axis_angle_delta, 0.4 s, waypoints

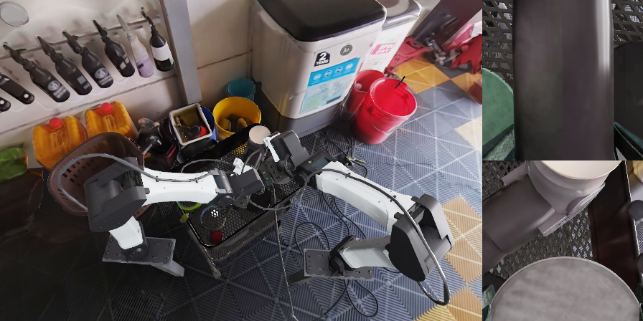R 283 -103 118, 52 21 -83, 56 -82 15, 96. L 205 18 42, 42 -13 -90, -32 -95 -2, 59. Camera -123 1 861, 48 1 -88, 7 -100 2

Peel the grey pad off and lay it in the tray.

right position: 0.3 0.3 -4.1; rotation: 0.85 -0.43 -0.32 0.6; gripper: 8.6
left position: 0.3 -0.1 0.2; rotation: -0.49 0.34 0.80 0.9; gripper: 1.8
